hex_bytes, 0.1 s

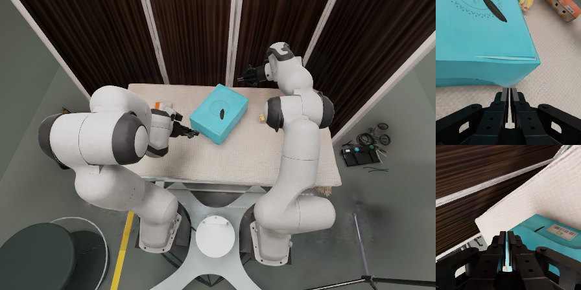R 148 955 925, -82 53 21, 39 79 -47, 4. L -91 968 579, 72 65 24, 60 -41 -69, 4. Camera 1106, 2 88 47, 100 -2 0

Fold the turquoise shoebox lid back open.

81D8038178097F7800FFF7FB80280E7FB8017F7FFF
